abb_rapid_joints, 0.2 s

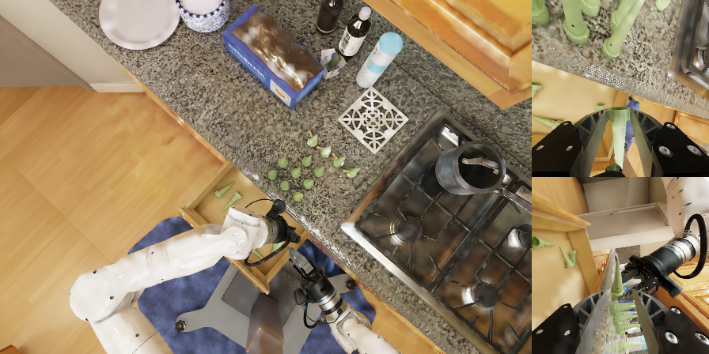R joints -24 -49 -30 -107 -22 7 -41, 364 131 43, 38 92 5, 12 -10 99, 38. L joints 25 -17 -26 -114 -165 41 64, 407 180 38, 22 -37 -90, 10 -91 40, 31. Camera 397 250 952, 13 7 -99, 51 -86 0
T_ROB_R: MoveAbsJ [-23.9,-49.0,-30.1,-106.6,-21.7,6.9,-41.3], vmax, fine, tool0;
T_ROB_R: g_MoveTo 38.2;
T_ROB_L: MoveAbsJ [25.1,-16.6,-25.7,-113.5,-164.5,41.5,63.8], vmax, fine, tool0;
T_ROB_L: g_MoveTo 30.6;

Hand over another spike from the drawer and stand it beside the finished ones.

T_ROB_R: MoveAbsJ [-24.2,-50.8,-29.7,-105.3,-20.8,7.2,-41.1], vmax, fine, tool0;
T_ROB_R: g_MoveTo 38.5;
T_ROB_L: g_MoveTo 0.0;
